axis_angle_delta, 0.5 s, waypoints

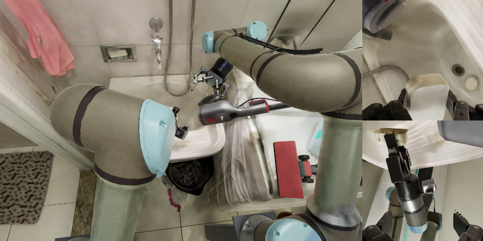R 526 -161 134, -67 65 -35, -63 -75 -19, 88. L 545 -43 -39, 71 -17 -68, -53 51 -68, 59. Camera 80 6 757, 48 -10 -87, -11 -99 6

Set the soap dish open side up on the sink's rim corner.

right position: 0.0 0.0 0.0; rotation: -0.17 0.98 0.05 0.1; gripper: 8.7
left position: -5.5 -5.6 12.2; rotation: -0.53 -0.84 -0.09 27.5; gripper: 2.0
